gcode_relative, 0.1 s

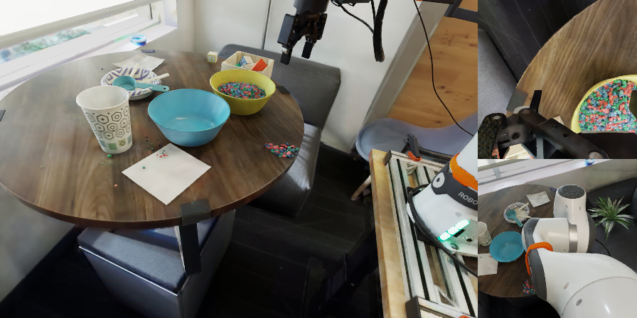R 433 -135 140, 0 4 -100, 42 91 4, 89. Camera 372 517 365, 19 -72 -67, -93 -34 10

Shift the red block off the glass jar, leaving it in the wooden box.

G91 G1 X8.8 Y-9.0 Z2.5 A0.0 B1.1 C-6.5 S89.4
